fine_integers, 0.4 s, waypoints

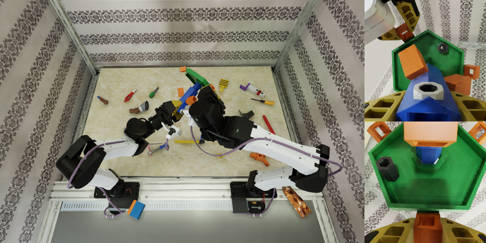R 259 -98 405, 98 -8 -17, 18 60 78, 23. L 259 14 318, 44 -82 36, 21 -30 -93, 38. Camera -173 -11 966, 49 2 -87, 0 -100 -2
25937,-9812,40475,8425,15631,6044,2292,25915,1365,31817,-3419,15234,-22068,3807

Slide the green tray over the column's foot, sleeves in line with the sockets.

25737,-9612,40275,8523,15686,5978,0,25872,1400,31768,-3420,15234,-22069,0
